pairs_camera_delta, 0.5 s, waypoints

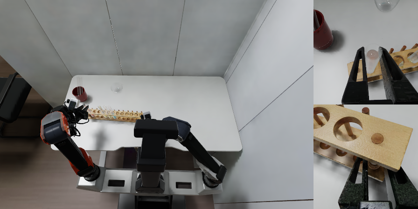R -76 91 1104, -30 -45 84, 94 -27 19, 16. L -417 10 1004, 21 -54 82, 96 25 -8, 16. Camera 1041, 2 -51 -86

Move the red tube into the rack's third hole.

R: position x=-1 y=+1 z=+0 rotation rx=+0.0 ry=-0.1 rz=-0.3 grip=-11 | L: position x=+4 y=-50 z=-58 rotation rx=-4.9 ry=+1.9 rz=+1.3 grip=-14
